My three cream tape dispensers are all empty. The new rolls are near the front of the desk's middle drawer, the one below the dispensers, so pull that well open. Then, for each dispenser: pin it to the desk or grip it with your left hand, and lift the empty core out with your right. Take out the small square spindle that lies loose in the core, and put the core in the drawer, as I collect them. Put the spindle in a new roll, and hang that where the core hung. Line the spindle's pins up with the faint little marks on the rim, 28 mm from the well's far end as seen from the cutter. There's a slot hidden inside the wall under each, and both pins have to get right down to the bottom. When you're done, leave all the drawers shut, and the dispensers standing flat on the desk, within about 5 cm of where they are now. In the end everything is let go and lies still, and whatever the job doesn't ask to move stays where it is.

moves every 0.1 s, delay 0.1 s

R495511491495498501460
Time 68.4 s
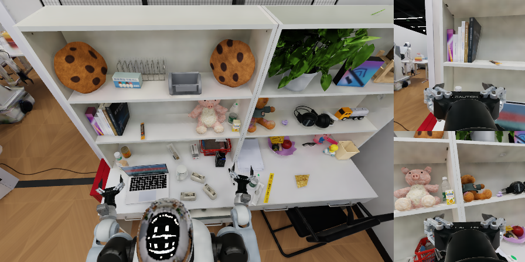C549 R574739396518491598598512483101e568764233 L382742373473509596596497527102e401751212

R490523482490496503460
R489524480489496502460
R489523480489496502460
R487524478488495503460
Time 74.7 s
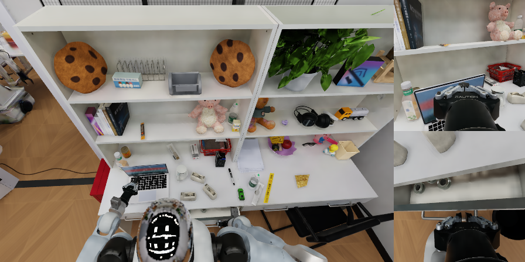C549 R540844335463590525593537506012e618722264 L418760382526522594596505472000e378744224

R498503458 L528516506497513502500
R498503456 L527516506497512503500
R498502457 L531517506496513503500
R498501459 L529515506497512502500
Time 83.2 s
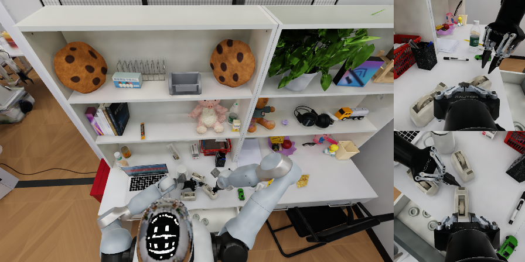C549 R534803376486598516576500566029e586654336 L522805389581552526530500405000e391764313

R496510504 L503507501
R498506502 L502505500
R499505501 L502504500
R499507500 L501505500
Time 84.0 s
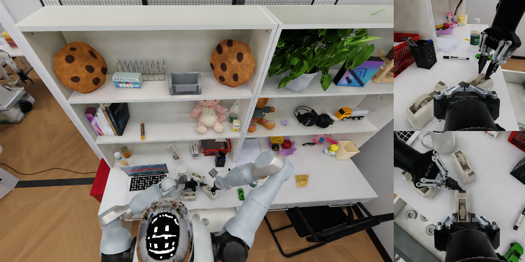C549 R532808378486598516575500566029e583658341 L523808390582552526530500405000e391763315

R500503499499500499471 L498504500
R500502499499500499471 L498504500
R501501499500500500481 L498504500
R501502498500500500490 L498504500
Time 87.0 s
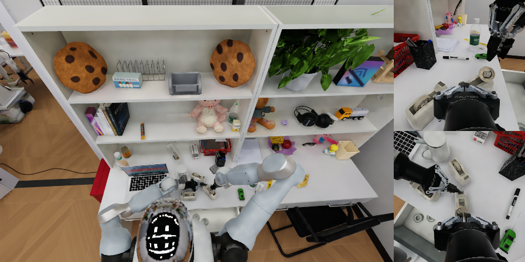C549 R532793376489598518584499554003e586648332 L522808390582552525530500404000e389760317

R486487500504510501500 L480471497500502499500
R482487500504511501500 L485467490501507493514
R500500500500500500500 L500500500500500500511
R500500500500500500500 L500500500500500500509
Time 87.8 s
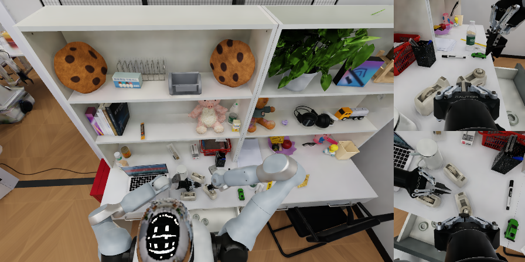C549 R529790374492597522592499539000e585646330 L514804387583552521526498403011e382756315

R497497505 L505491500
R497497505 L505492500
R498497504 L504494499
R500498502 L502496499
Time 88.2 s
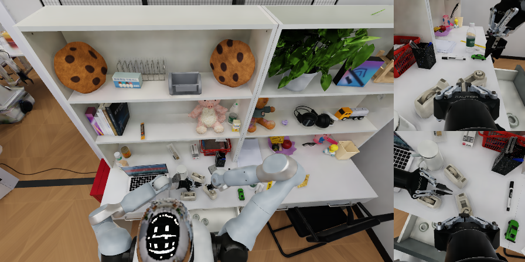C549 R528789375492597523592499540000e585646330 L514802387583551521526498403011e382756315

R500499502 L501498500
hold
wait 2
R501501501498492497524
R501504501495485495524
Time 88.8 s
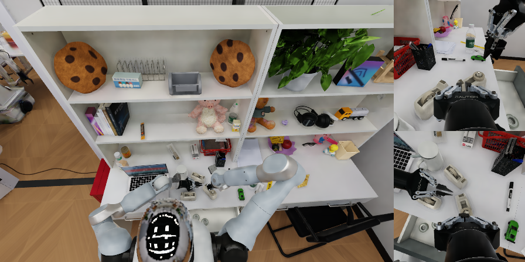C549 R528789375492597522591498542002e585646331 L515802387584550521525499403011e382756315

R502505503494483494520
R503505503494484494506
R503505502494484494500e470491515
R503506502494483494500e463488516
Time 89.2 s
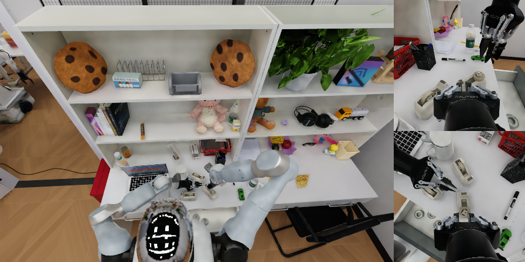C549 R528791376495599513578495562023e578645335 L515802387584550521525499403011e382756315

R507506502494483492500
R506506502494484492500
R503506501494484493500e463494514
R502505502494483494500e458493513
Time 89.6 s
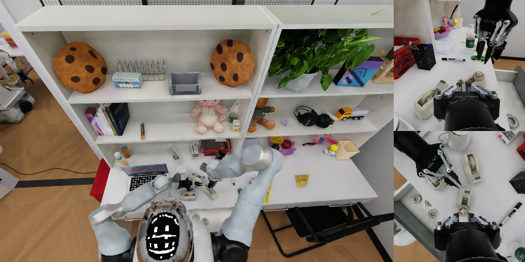C549 R529793376503600505560495580023e566642340 L515802387584550521525499403011e382756315

R506505503495483493500
R506506503495484493500
R505506501494484494500
R503506501494484494500e473504511
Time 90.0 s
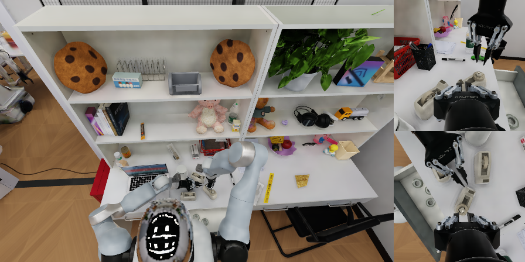C549 R530795377511599499537497593023e552641344 L515802387584550521525499403011e382756315

R503506502494484493500e473505510
R504506502494483493500
R503505502494483494500
R502505502494483494500
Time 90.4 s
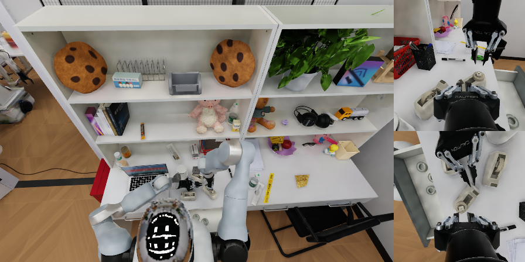C549 R531796377521598495513502599023e543643348 L515802387584550521525499403011e382756315

R503507501495487495500e494512509
R503508501496491496500e503513509
R501509499497493497500
R500505500498496498500
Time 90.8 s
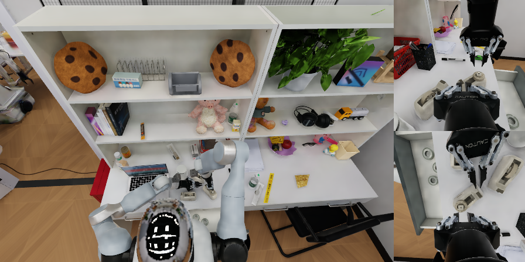C549 R532799378529596494495508600023e539647351 L515802387584550521525499403011e382756315

R500502499
Re507503501
Re507503501
R500501498
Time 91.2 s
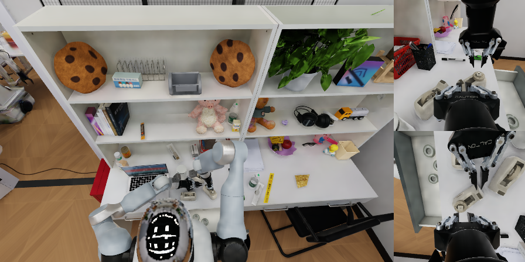C549 R532800378530595493493509599023e539648352 L515802387584550521525499403011e382756315

hold
hold
hold
R500508496504500501500
R500515493507501502500
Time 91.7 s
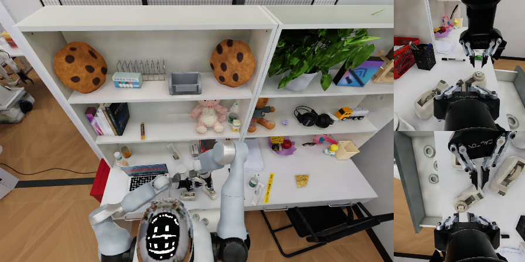C549 R532800379530595495493507599023e540649352 L515802387584550521525499403011e382756315

R501516487504501501500
R500513491
R499510496
R499509498
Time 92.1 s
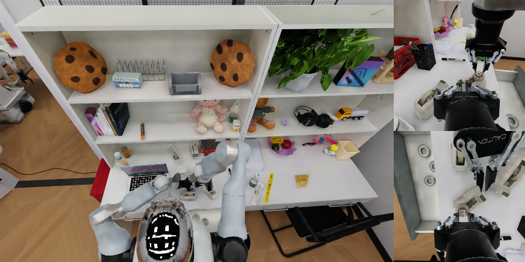C549 R532806376528596500494502600023e542651353 L515802387584550521525499403011e382756315

R500505500501500500476
R500502501501500500476 Le499496503
R500500500500500500485 Le499496503
R500500499500500500485
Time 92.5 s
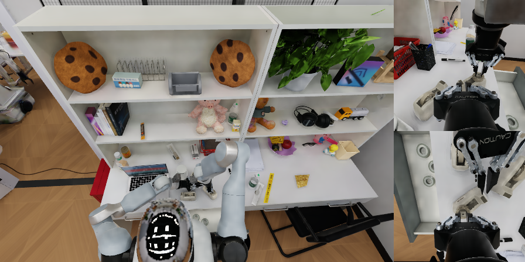C549 R532807376528596500494501600016e542653354 L515801386584550521525498403011e382756315

R500500499500500500485
R500498500
R500495499
R500491500
R500488500
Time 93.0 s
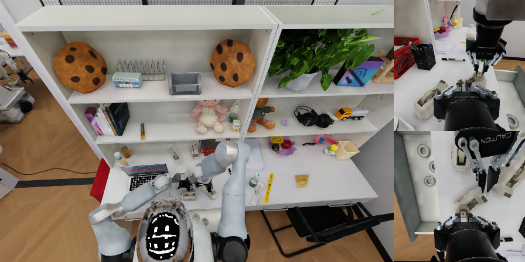C549 R532807376528596500494502600016e543652354 L515802387584550521525499403011e382755315

R498479500500500501490
R497471500500500502490
R495477502502501510490 L493490500
R493487501503503516490 L485480499
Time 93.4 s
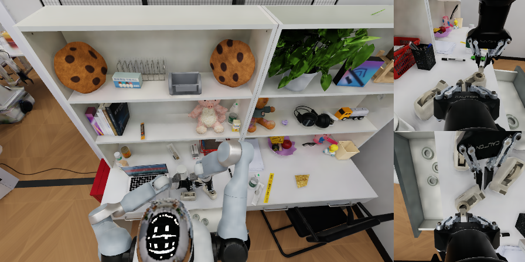C549 R531799376525597500494502600016e546646349 L515801386584550521525498403011e381755315

R496493497502504518490 L481474498
R494493497502503519490 L482474496e481483497
R495493497503503519490 L487481494500505498500e486485501
R494493498503503518490 L492489495501509496500
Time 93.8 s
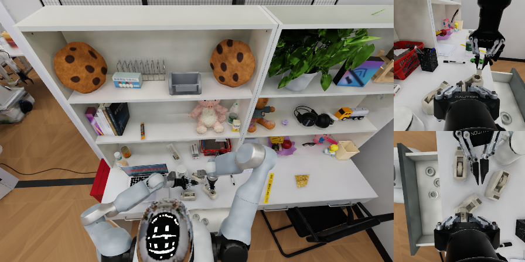C549 R528795375499600502498498600016e564643342 L508792385585549520524498403011e375750314

R494494497502504518490 L493495496500509495500
R494494498502504519490 L491497496500508496500
R495494498502503519490 L492497496500508496500
R494494497502503519490 L493496495500508495500
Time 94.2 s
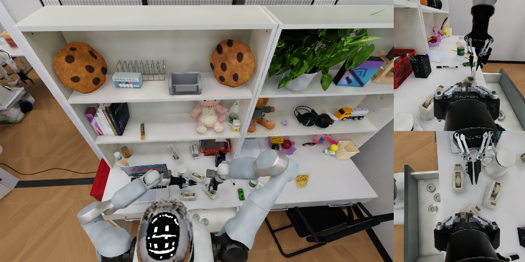C549 R524793374472596505503496600016e582647333 L505789382590543509511498401011e373747315

R494493498502504518490 L492496495500508495500
R494494498502504518490 L492496494500508495500
R494493499503503519490 L492496495500508495500
R495495499502503519490 L493497494500509495500
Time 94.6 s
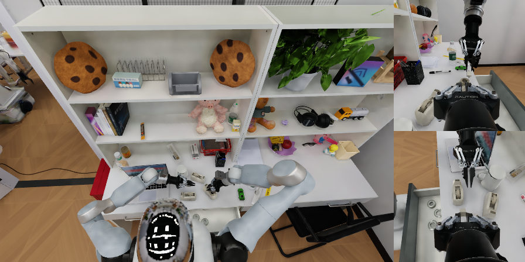C549 R520789373447584509508495600016e596655325 L502786379593536498498498400011e373746316

R496496498502504518490 L494496494500509495500
R496496499502504518490 L495496495500508495500
R495495499502504518490 L497497495500508495500
R496496499502503518490e520534485 L499497495500509495500
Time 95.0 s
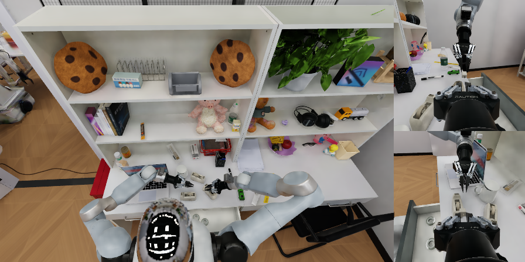C549 R517786372427567514514495599016e607665319 L500784376595529486485499401011e375747318

R496496499502502515490e516530488 L506499496500505497500
R498498501501502511490 L511500497
R498498501501501508490 L512500494
R499499501501501506490 L511500494
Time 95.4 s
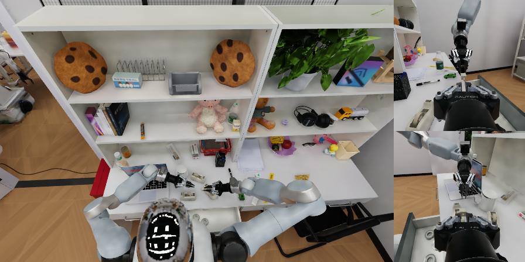C549 R515785372416551516517497598016e613676315 L502783375595525481480501402011e378748320

R499499501500501505490e508515490 L509501495
R499498501500501504490e508516488 L508501495
R498496501502502508490 L505501496
R495495500502502513490 L502502497
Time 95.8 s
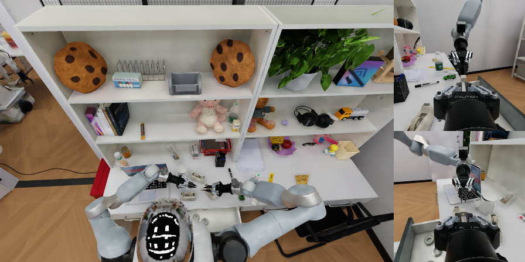C549 R514784372412544518519498598016e615681313 L505783374595525481480501402011e379748321

R497499499501503512490 L501502498
R500502500500501505490e505516494 L501502498
Re505510491 L501502498
R501499503 L501502498
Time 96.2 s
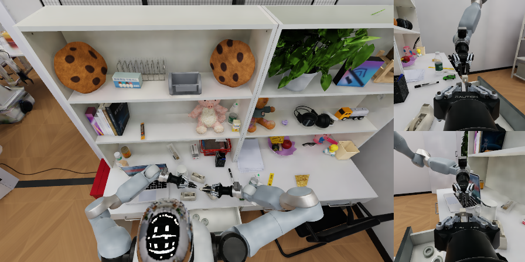C549 R513783371408533520521500598016e616687313 L505783374595525480480501402011e379748321

L501501499
hold
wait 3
L502501498500498502500
L505501496501496503500
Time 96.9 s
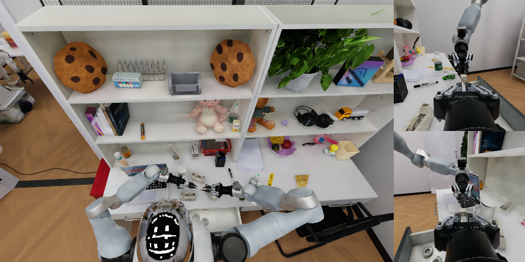C549 R513783371408532520521500598016e616688312 L506784374595526481480500402011e379749321

L506499493501496503500
L504498494501497502500
L504498496
L505500497
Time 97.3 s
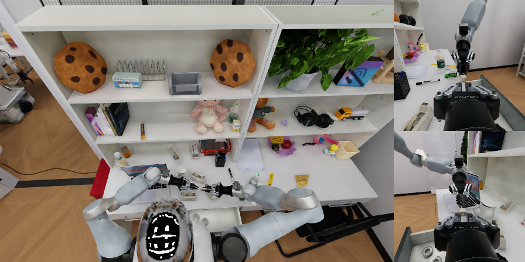C549 R513783371408532520521500598016e616688312 L508784372594530486485500401011e377748319

L504500499
L503500499500501500489
L501499500500500500489
L500499500500500500495
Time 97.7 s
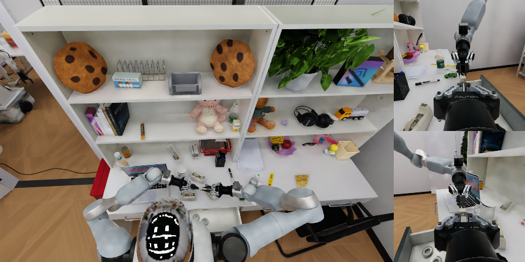C549 R513783371408532520521500598016e616688312 L509784372594530486485500401004e377749319

hold
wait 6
R500500500500500500515
R501500500500500500515
R501500500500500500512
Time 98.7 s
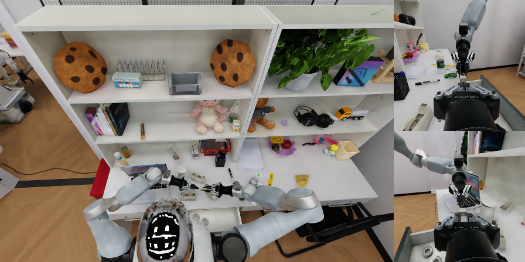C549 R513783372408532520521500598021e616688312 L509784372594530486485500401003e377749319

hold
hold
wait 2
R513498498496504494500
R525496496492507489500
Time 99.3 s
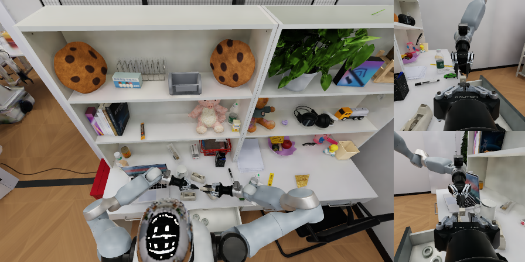C549 R515783372409535521522500598028e617688309 L509784372594530486485500401003e377748319

R518494497491509488528 L496500501500498499498
R507497501491509488528e509514454 L493500502499497499498
R501499502492509488520 L491500500499496498498
R502500504492509487506 L492499500499496498498
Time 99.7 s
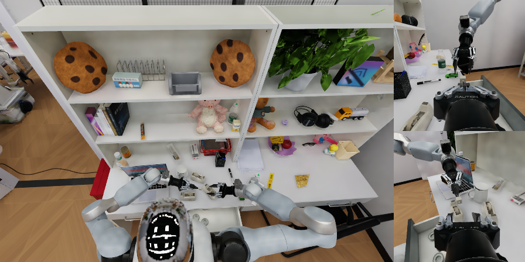C549 R523785371421555525536509593053e622690292 L507784372595529489488500401003e375748317

R501501503491508487500 L491499499499496498498
R501502504491508487500 L491498501499496498498
R502504503491508486500 L494499500
R502505502491508486500 L498500499
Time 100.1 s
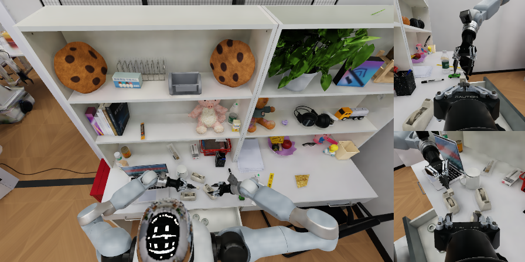C549 R525788373438574527551512585056e622688292 L504783373596526493493500400003e372748313

R502506501490508486500e487464540
R503508500490508486500e481460546
R505509500490507485500
R505509500489507485500
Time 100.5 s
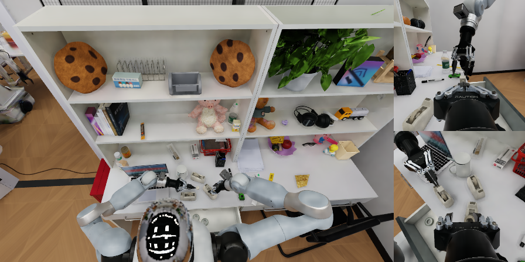C549 R527791374458588523565512575056e615675307 L504783373596526494493500400003e372748312

R504508502490507485500e464464551
R506508504490508485500e457462552
R508509504490508485500
R508508504491507486500
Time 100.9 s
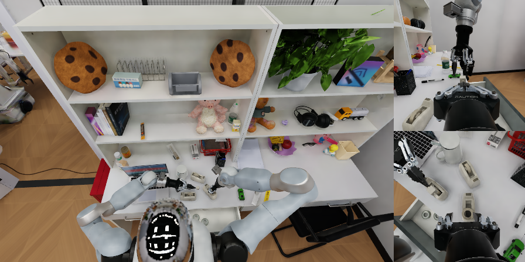C549 R530794374479597512576508564056e601662325 L504783372596526494494499400003e372748312

R503505504495504491500e460477530
R502505503496503493500e460476525
R507506502496503493500
R506507503496504493500
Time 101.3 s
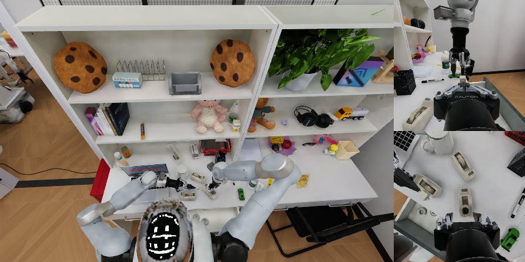C549 R531796375493600505581503558056e585654337 L504783372596526494494499400003e372748312

R504508501495504493500e459487522
R501505502497501495500e459483517
R504501503
R503500501
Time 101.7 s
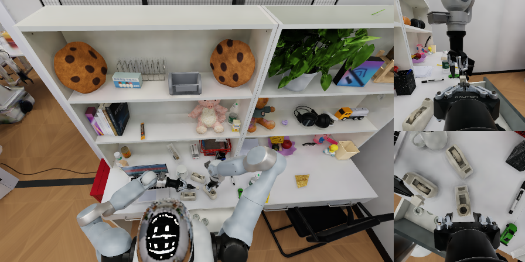C549 R532799376500600500584500555056e573650343 L504783372596526494494499400003e372748312

hold
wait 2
R500510500
R500519500
R501525498e483509515
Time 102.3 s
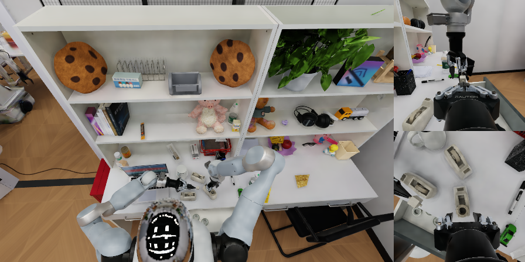C549 R532801376500600501584499555056e572651344 L504783372596526494494499400003e372748312

R501524498e480507516
R503518498
R502514498
R501507499500501500460
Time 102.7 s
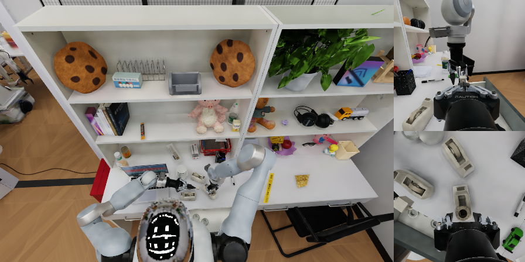C549 R532809376501600500584499555056e566654349 L504783372596526494494499400003e372748312

R501503499500500500460e493499503
R500501499500500500460e493497502
R501501499500500500460
R501501499500500500460
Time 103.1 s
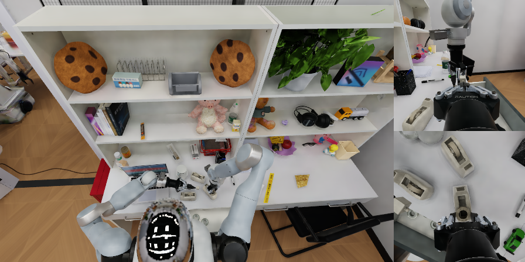C549 R532810376500600501584499554040e565654349 L504783372596526494494499400003e372748312

R501501499500500500460
R500495499
R500489499
R495478488499503500490
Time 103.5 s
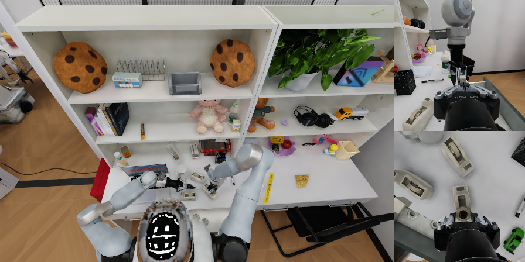C549 R532809376500600501584499554040e565653349 L504783372596526494494499400003e372748312

R490470476499506500490e491469482
R484481468500507500490e489477488
R483496467500508500490
R480504463499509501490
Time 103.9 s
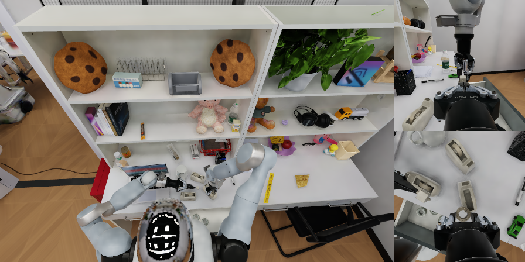C549 R529801368501600501589499546040e563646344 L504783372596526494494499400003e372748312

R479504465499509500490
R479505463499509500490e512514505
R479505464499508501490e519520506
R476504462499509502490
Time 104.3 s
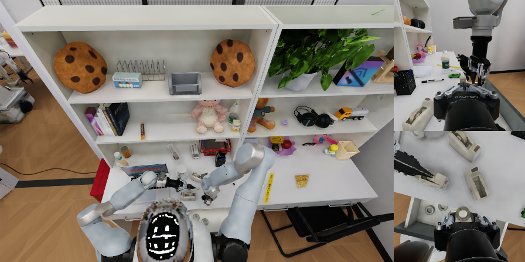C549 R523803355502600501595498532040e564649346 L504783372596526494494499400003e372748312

R477504463499509501490
R479504463499509501490e536546508
R478507463499510502490e543562508
R475510463498511503490
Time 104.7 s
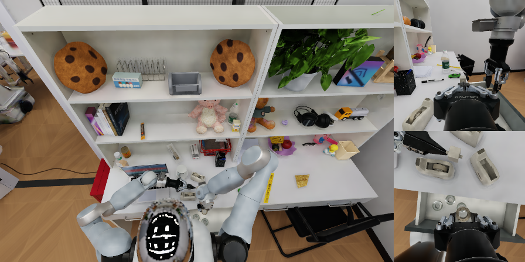C549 R516805342502600502598498518040e572661350 L504783372596526494494499400003e372748312

R477511465498510502490
R483520474499506501490e503552513
R487530480e500553511
R491533485498502501490
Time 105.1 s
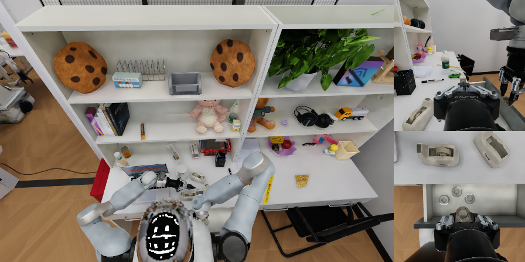C549 R510812331501600501600499507040e577681354 L504783372596526494494499400003e372748312

R495535492
R497537498e497539503
R501538499e498538501
R500538499
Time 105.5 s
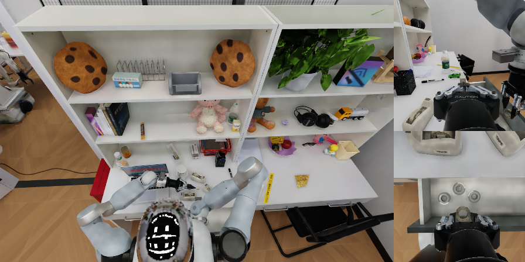C549 R508826328500600500600500506040e574697357 L504783372596526494494499400003e372748312

R500537500
R501534500
R500524500
R500520500
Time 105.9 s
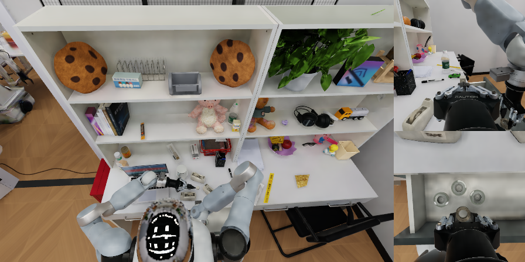C549 R508839328500600499600500505040e572707358 L504783372596526494494499400003e372748312

R499518501e487507505
R500517500e486505506
R501513501
R501511501
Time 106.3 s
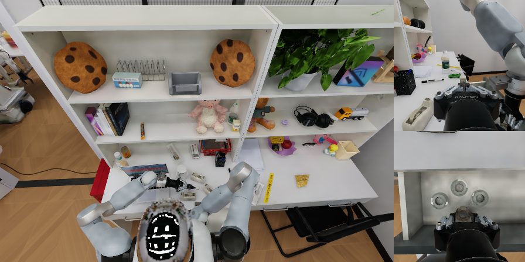C549 R508845328500600500600500505040e568710359 L504783372596526494494499400003e372748312

R500509501
R499507501
R499507500e490501504
R499508500e489500504
